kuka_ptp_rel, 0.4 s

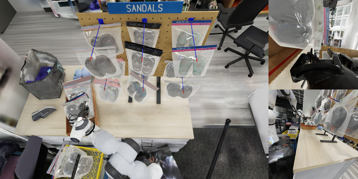R joints 24 16 7 -111 -97 133 -150, 696 263 241, 88 -29 -37, 35 -12 93, 67. Camera 10 -1 1447, 48 -12 -87, -35 -94 -6

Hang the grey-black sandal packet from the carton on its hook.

PTP_REL {A1 -0.05, A2 0.10, A3 0.05, A4 0.15, A5 0.09, A6 0.00, A7 -0.11}
GRIP(66.5)
